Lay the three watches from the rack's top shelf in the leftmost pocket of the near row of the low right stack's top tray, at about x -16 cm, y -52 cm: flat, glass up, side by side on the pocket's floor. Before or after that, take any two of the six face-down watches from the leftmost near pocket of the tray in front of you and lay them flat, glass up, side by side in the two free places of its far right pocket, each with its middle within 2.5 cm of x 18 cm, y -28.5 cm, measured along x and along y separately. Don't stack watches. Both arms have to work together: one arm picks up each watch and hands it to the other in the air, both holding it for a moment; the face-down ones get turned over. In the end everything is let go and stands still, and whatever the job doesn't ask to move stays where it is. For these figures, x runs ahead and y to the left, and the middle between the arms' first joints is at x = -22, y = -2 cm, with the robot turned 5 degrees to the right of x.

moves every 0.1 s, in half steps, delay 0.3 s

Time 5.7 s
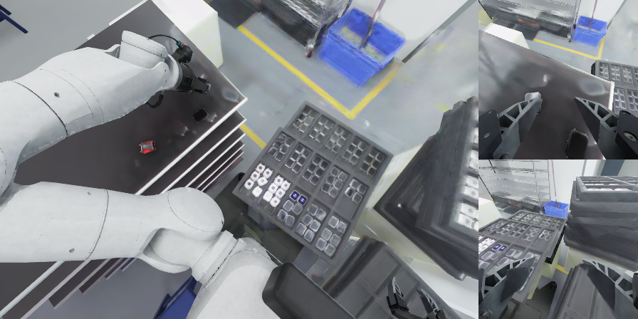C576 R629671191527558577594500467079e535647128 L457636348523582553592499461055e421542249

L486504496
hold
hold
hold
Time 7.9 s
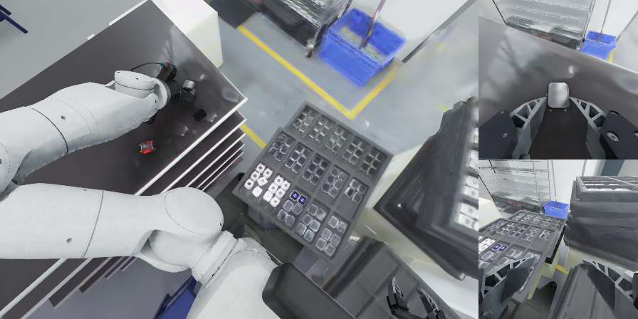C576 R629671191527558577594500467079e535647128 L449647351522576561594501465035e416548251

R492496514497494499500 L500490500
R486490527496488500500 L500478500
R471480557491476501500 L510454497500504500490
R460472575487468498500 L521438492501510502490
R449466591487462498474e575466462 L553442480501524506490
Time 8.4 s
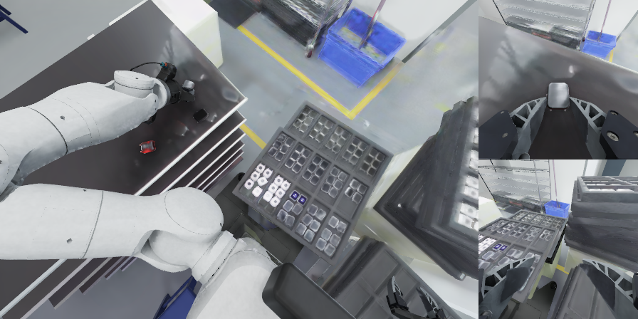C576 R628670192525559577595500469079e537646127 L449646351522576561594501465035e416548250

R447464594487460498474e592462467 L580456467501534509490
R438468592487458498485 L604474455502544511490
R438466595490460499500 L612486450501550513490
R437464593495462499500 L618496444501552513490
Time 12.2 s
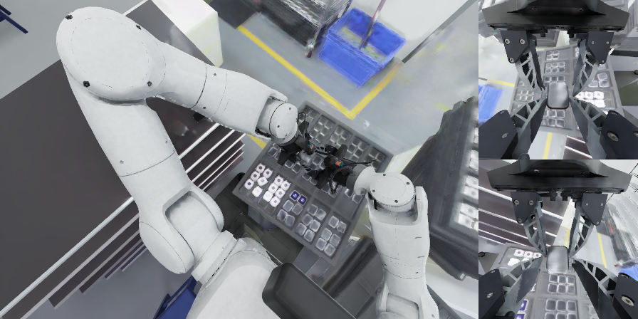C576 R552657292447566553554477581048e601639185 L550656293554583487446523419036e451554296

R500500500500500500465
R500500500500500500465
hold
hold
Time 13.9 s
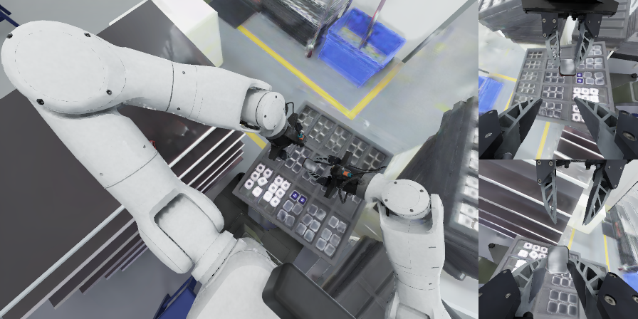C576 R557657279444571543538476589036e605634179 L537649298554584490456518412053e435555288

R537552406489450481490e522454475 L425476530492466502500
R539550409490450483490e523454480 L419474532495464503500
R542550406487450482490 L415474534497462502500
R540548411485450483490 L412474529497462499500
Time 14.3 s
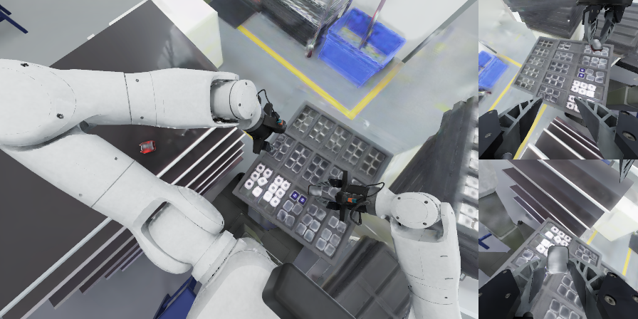C576 R562665261443579520505479598036e609628173 L524646303554584497475512404053e423557278

R541548416486450485490 L413474526497462499500
R546544417486450485490 L409476523499460498500
R547542419486452485490 L409478523500460496500
R549542418486450485490 L407484520499460494500
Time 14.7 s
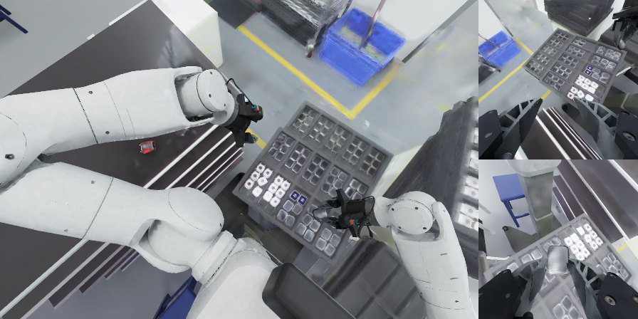C576 R569676242449586492466488593036e613620170 L507640309552585509501509400053e417550260

R549544418485448486490 L407488520499460491500
R552544418484446489490 L407494520500462488500
R552544418484444489490 L406498518500462488500
R556546418482444490490 L405502519500462488500
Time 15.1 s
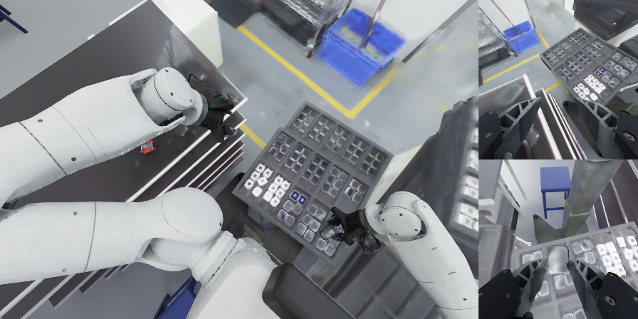C576 R577685225465588468434501575036e616608172 L489636314550583523529508405053e416547241

R553546417482444492490 L406504521499462487500
R554546419483444494490 L418506518497468488500
R553548417483444494490 L432508515498474489500
R550546424484450496490 L460506507500484493500
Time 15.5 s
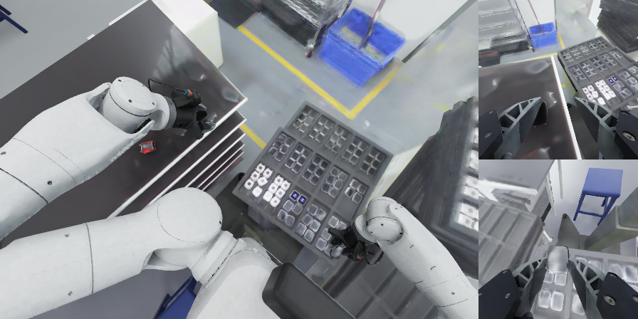C576 R588695209488585449410513542036e617602176 L470636318549579536553505416053e416547228

R543544428483454499490 L480504502501492497500
R540540434487458501490 L494500501
R557528439485458498490
R558532438486460499490
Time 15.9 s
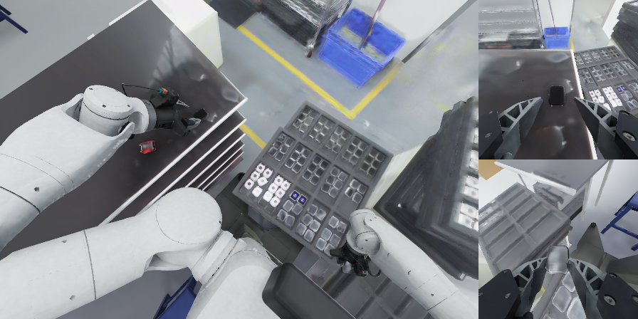C576 R599706192514579440402518500036e617601180 L459637321548576543566501425053e416549224

R556540437487460501490
R554542433486462504490e491514528
R550544431486462508490e494522517
R552546430487464510490
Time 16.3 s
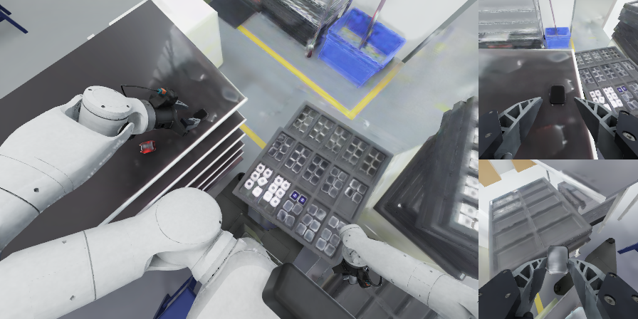C576 R609713182530574440405517473036e616596191 L459637321548576543566501425053e416549224

R549548429488470512490
R548552428492474514490
R551552428493476516490e486526539
R542540441494482513490e482522548
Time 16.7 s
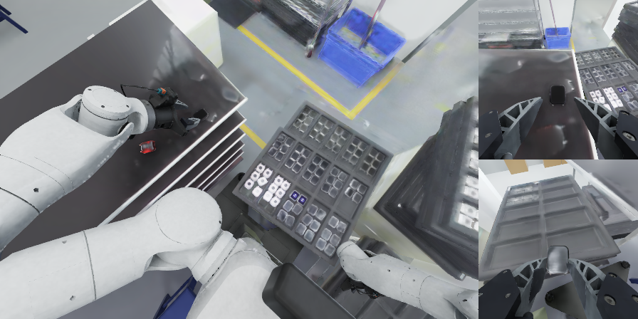C576 R621724168542573445417507445036e615600194 L459637321548576544566501425053e416549224

R538526461494484510490
R517514478497492506490
R507504491
hold
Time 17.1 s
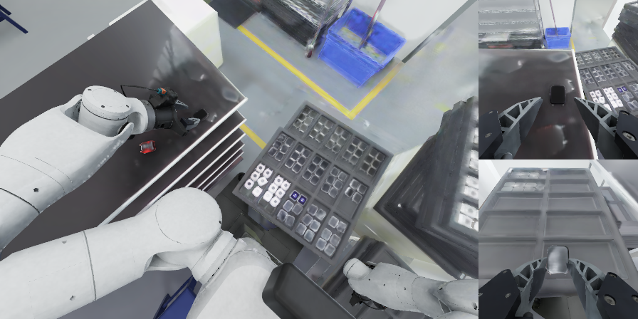C576 R629732158541576449424497435036e613604198 L459637321548576544566501425053e416549224

hold
R500514500 L502512503
R499524498 L506522506500498500500
R498538497501502497490 L513538506
R498548497 L516548507
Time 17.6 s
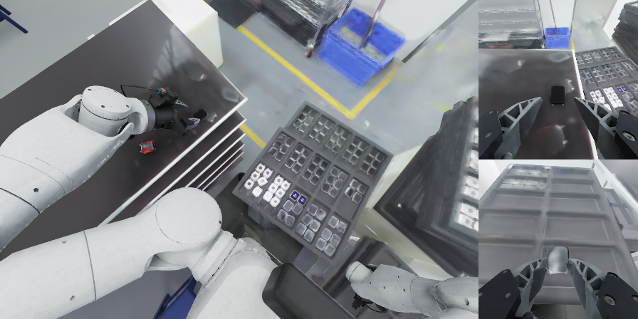C576 R630733156541575449425496434036e613606198 L459637321548576544566501425053e416549224

R496542498e483544515 L515542505
R496532498e484532516 L511530503
R501518497 L506516503
R501508497 L504508500
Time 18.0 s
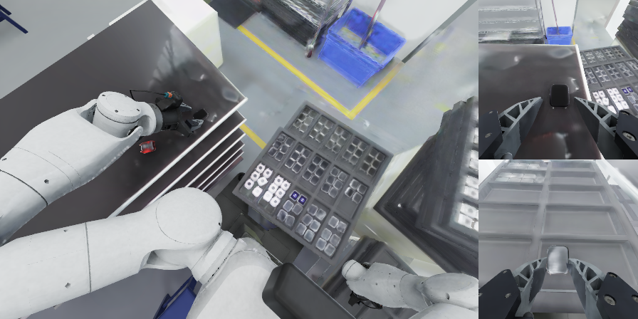C576 R630740156541575449424497435036e611612198 L460644323547576545567502426053e413551229

hold
hold
hold
hold
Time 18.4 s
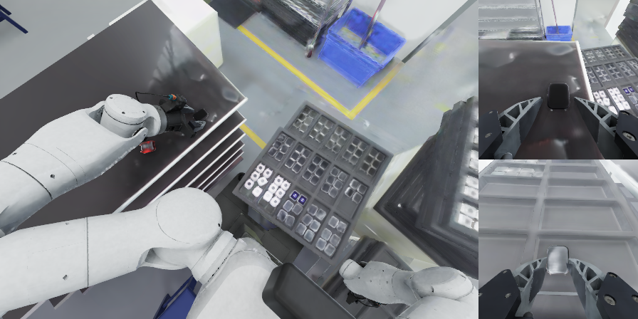C576 R630744156542575449425497434036e609616200 L461647324547576544567501426053e412552232

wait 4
R500500500500500500514 L500500500500498500460
R500500500500500500507 L500500500500498500460
R500500500500500500506 L500500500499500498460
L498500501500500500466
L498500501500498500466
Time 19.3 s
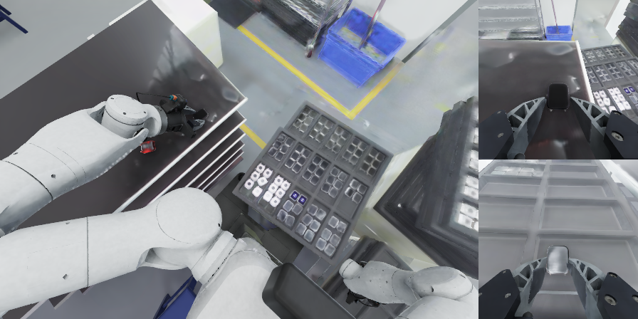C576 R630744156542575449425497434040e609616200 L462647323547576544567501426038e412552232

L500500500500500500466
R500490500 L500490500
R500478500 L500478500
R499452505502504499500 L506456503501502502490
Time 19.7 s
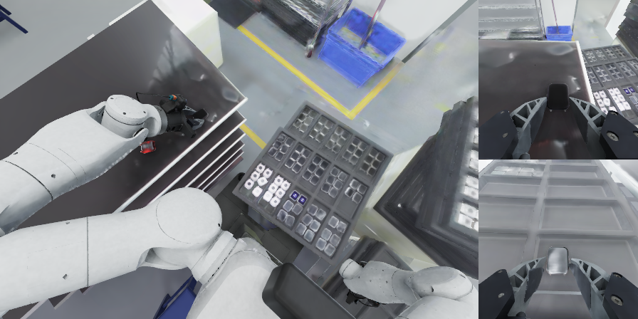C576 R630744156542575449425497434043e610615200 L462647324547576544567501426035e412552231

R499430510504506500500 L515440502502504503490
R487422533511520498500 L540448502504514511490
R475422552517532497500 L564462499505522516490
R464432577527542498511e511402484 L587480497506528518490
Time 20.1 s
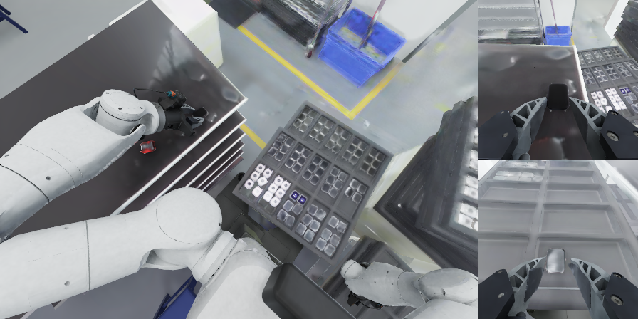C576 R628736156540576449423497436043e612607200 L463640323548577543566501425035e414550230

R457440588530550499511e507408477 L596492497508532518490
R460442593530550499506 L600502492507534517490
R456444594531550501500 L600506492506534515490
R456446594530550503500 L600510492505536513490
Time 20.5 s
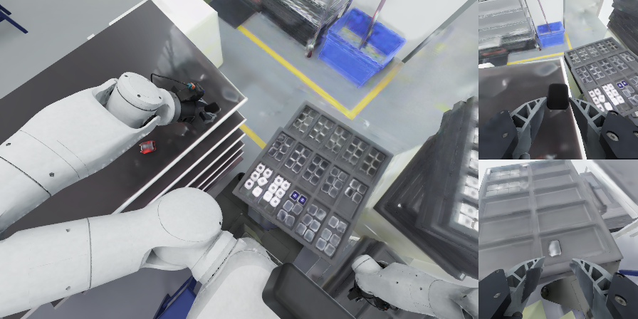C576 R620722168525583450408505462052e614590195 L478635323545581538552512415035e416547236

R457448595530550503500 L599514490507536512490
R459448596531550505500 L595518492508536509490
R457450595530550508500 L594522491508538505490
R459452596529550506500e493468457 L592528490508538502490
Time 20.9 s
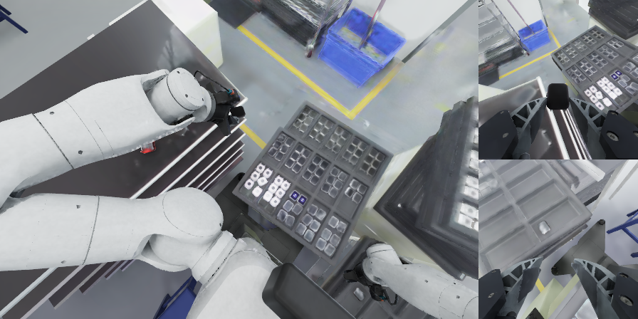C576 R611713184508591460400507495053e615579187 L495637321545583532531519407035e416548250

R459454596527548507500 L591532488509536499490
R458454594527548510500 L587536486509536495490
R459454596528550511500 L583538483509536492490
R459454596528550511500 L578540479510534489490
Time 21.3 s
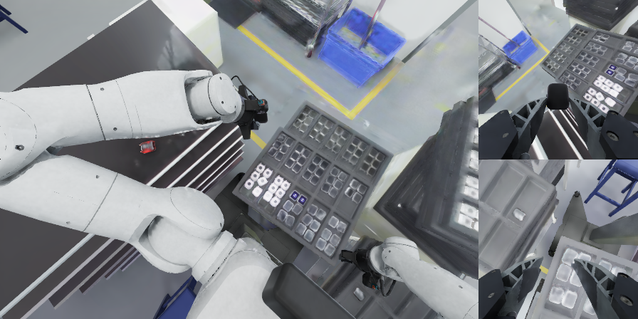C576 R600703205490598481407497537053e614571177 L516643319550583524502527404035e419554271

R459456596526548513500 L575540477509534488490e517564564
R459456596525548515500e504518463 L569540475511532487490e517564557
R459456596525548515500e505526465 L567538476511530484490
R457458595525550518500 L563538472510530482490
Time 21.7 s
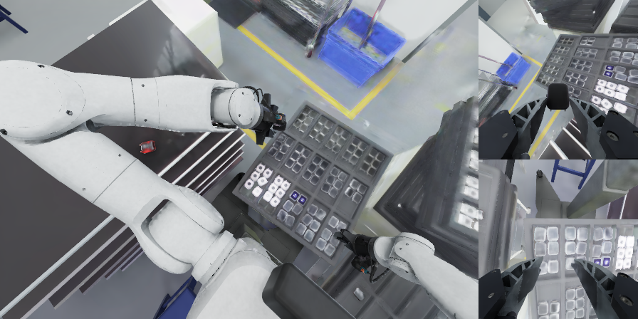C576 R591694224478597506428480567053e614570171 L532651316561578516479535409035e424564285

R457458593523548519500 L557540471510530482490
R459456592523548519500 L556540469510528482490
R457456593521548520500 L555538467512528481490
R456454591521546520500e509534511 L556538465513530478490
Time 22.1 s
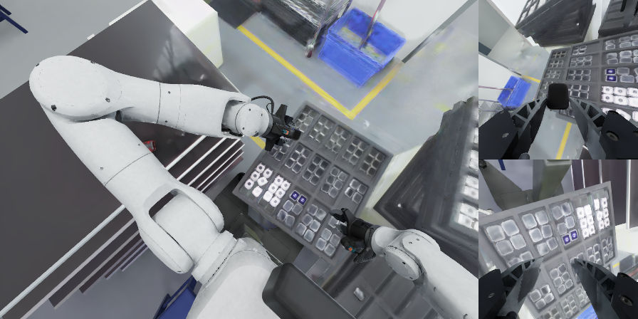C576 R584686242474592528456462581053e614573167 L543657311572569510467546417035e429572294

R456454591520546518500e511538519 L556538462515530477490
R454452588521546520500 L547532465512526481490
R454452588521544520500 L539526468509522483490
R455450585520542518500 L525516483506512490490
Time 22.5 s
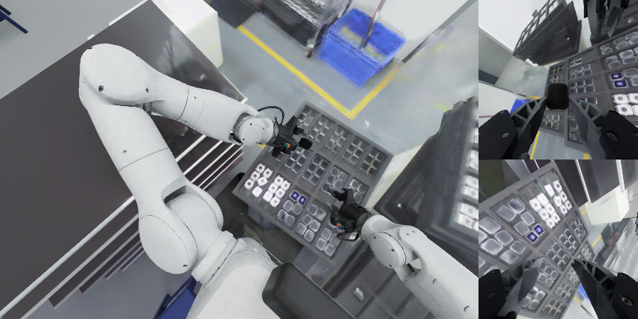C576 R577677262478583552493446584053e616578169 L555664305583556500459560431035e441575302

R454450583520540518500 L511510491502504496490
R459458568516532516500e503554552 L506500499
R466468553512524512500e499554545
R480484528507514508500
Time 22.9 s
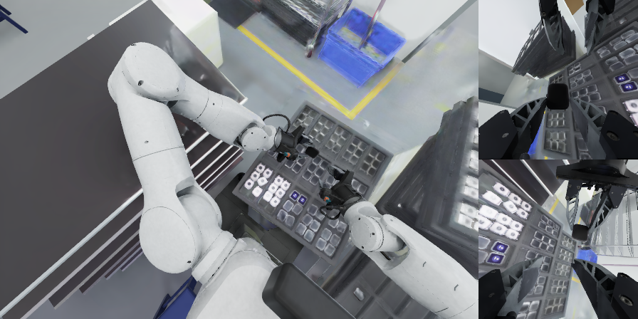C576 R570666281489571570528435570053e617584178 L562668300587549492457567440035e450578307

R488496507 L503498501
L503498501
hold
hold
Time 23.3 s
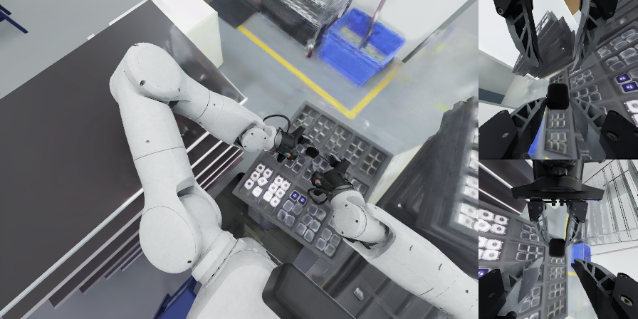C576 R565661289496565576543432560053e617592185 L562668300587548492457568440035e451578307

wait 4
R499508510
R498514520
R496524533
R494532541
R495530535
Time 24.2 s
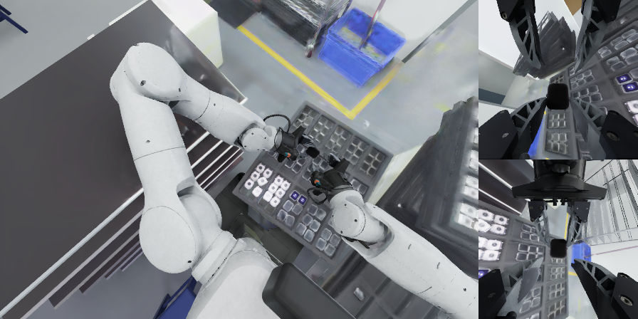C576 R565662291496565576543432560053e617593188 L562668300587548492457568440035e451579307

R495522526
R496512516
R496506509
R498502504501498502460
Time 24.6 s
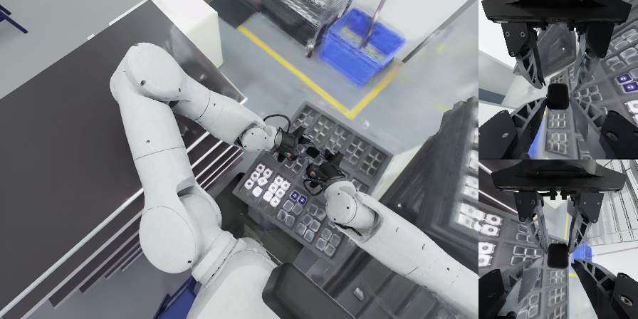C576 R565668297496565576543432560053e615595193 L562668300587548492457568440035e451579307

R499500503500498500460
R500502500500500500461
R503500501500500500465
R503500501500500500465
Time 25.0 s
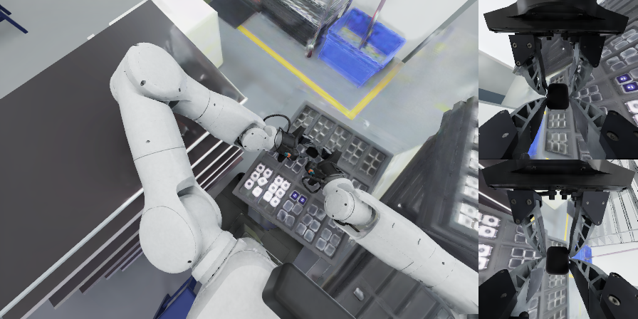C576 R564668299495564576543432560036e615596195 L562668300587548492458568440035e451579307

R503502501500500500465
hold
hold
hold
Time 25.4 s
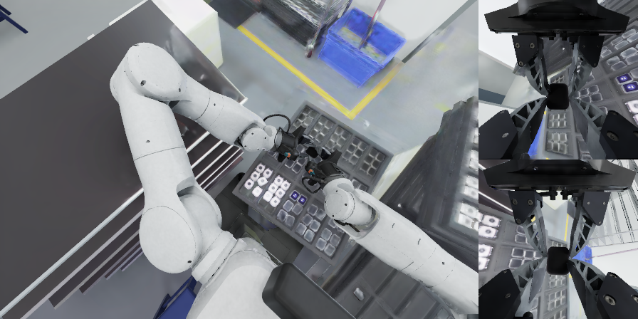C576 R564668299495564576543432560036e615596195 L562668300587548492458568440035e451579307

hold
L499498498500500500519
L499498498500500500519
R501496497 L493496500500500500517
R496490493 L484494505
R499486475499494498490 L463484504497500502500
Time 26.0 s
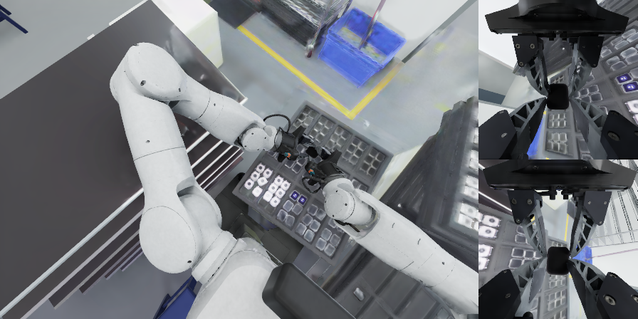C576 R564669299495564576543432560036e615596195 L562668299587548492457568440044e450578307

R504482456497490495490 L445474505494498506500
R513498432491480489490 L435472508491496512500
R518518417486470485490 L434474506489496516500
R528536407482462481490 L438476509489494516500
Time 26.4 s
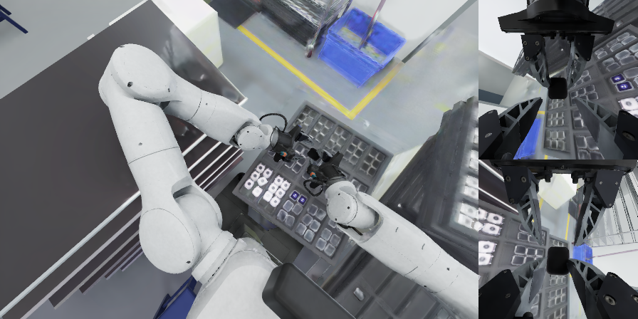C576 R565668295494566575541433562036e616594191 L557666299587549491456566439053e444578304

R532544404479458480490 L441476507488492514500e432500452
R535548402479458480490e499480436 L439476503488490514500e451476452
R535546402479456480490e498492438 L437474503487490517500
R531546400477456481490 L423472504488490519500
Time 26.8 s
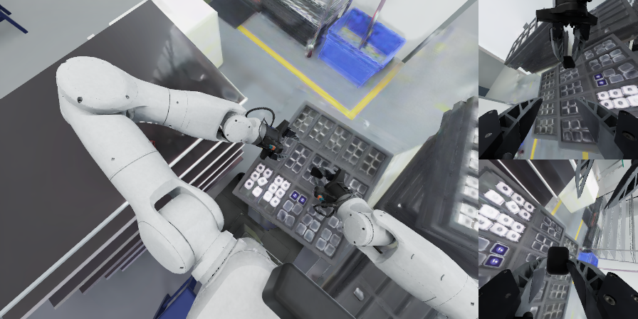C576 R570674275484576562512439578036e617586178 L542662300579560488450553432053e429573294

R531544403477456481490 L415468506488488519500
R530542401476454484490 L408468501488486519500
R531540400476454484490e496502463 L405466500488484519500
R532538402476454484490e496508465 L404464499489482516500
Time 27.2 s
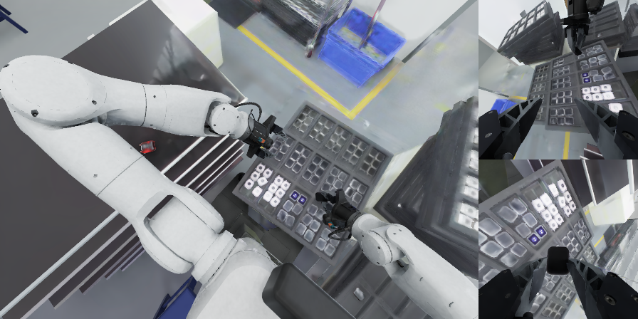C576 R575684256478587545480451585036e617583169 L529657299573567486449541424053e425562285

R527538400476454486490 L404462499489480513500
R529538399476452486490 L403464497490478511500
R531536400474452487490 L401464498492478510500
R531536400474452487490 L400466496492476507500
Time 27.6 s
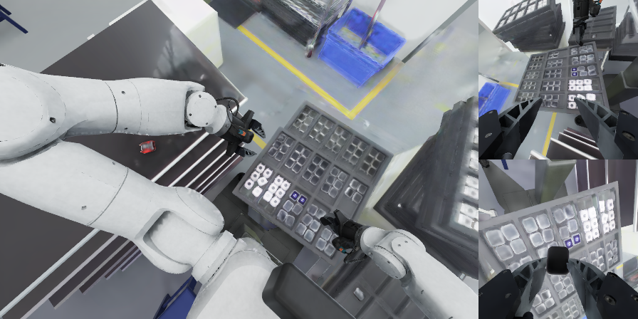C576 R582693233478596517442473577036e616582162 L508648298566574487455525414053e426544266

R532538402475450489490e501514495 L403466497493474504500
R530538401473450490490e502520496 L402470495493474504500
R530540401473452493490 L398472497493474504500
R530540401472450496490 L397476498493472504500
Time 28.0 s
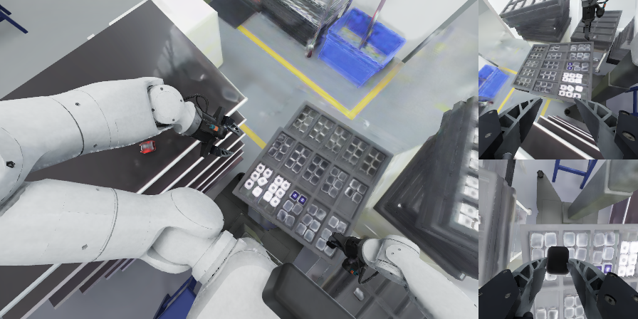C576 R590701212487599492415493553036e616582162 L488641297563577492467517407053e429536249

R531542400471450494490 L395478499495472503500
R532542402471450494490 L394482498495472503500
R532544402470450497490 L393486500493470504500
R535544402469450499490e507512570 L393492500494470506500
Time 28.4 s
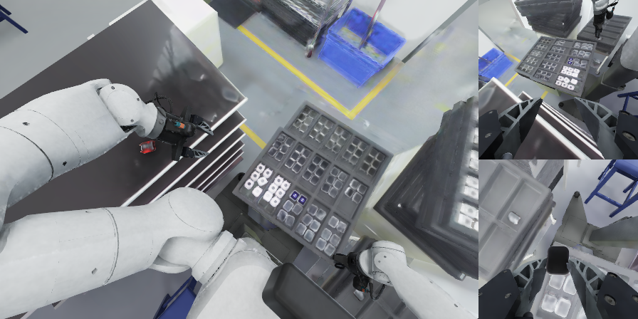C576 R597708195498596474403504524036e616585163 L471637295562578498481512402053e431533237

R536546400469448499490e504516586 L391496500494472506500
R544546402471446498490 L391500500492472507500
R540548402470448501490 L392504501493472509500
R539548405470450501490e489560588 L396510501492474510500
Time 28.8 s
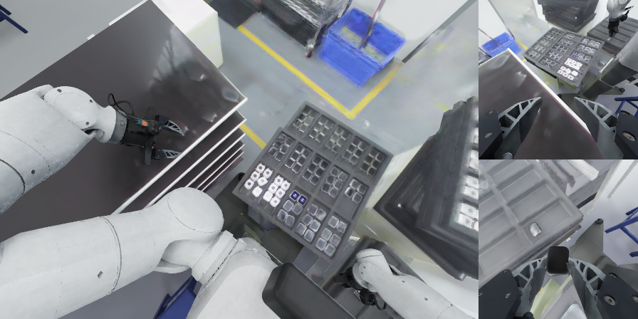C576 R606717176514589458401509486036e617589173 L449634295559581506500507400053e432533233

R540550407470450501490e481572590 L398512500492476510500
R536540423473456502490 L418512500493480509500
R522532438479468503490 L437510500497484506500
R508518467489484502490 L469506499498492504500
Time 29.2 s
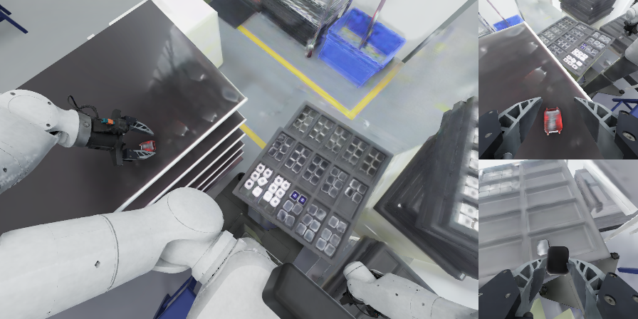C576 R616727158533580450414504450036e617597187 L428635295553584512517503402053e430534233

R496506486e493512516 L488502500
R495502499e495502515
hold
R495500499
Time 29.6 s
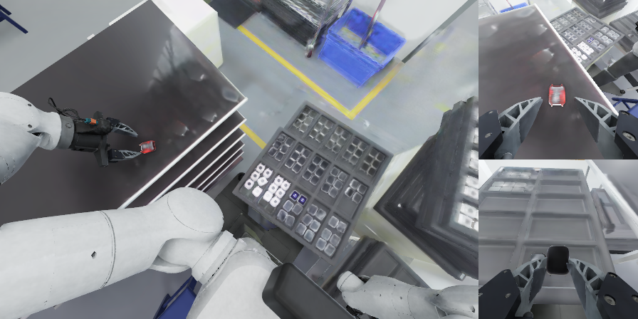C576 R621732148542575448424497435036e614607195 L418637295548587514526501403053e428535235

R495500499
hold
hold
hold
hold
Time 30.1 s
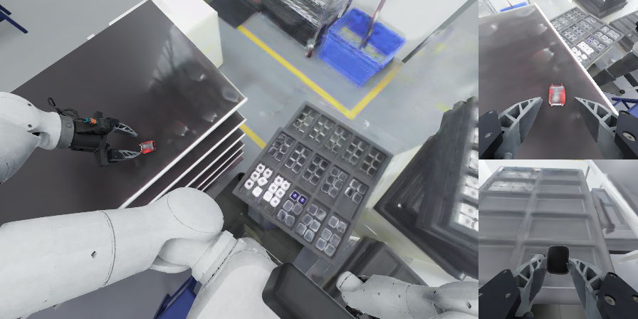C576 R621732148542575448424497435036e613608196 L418637295548587514526501403053e428536236

hold
R500512500 L504512502
R501522497 L506522503
R500540496 L510538501
R499552494e482550513 L513548502500498500500
R498546497e481546516 L512540500
R501536497 L511528498
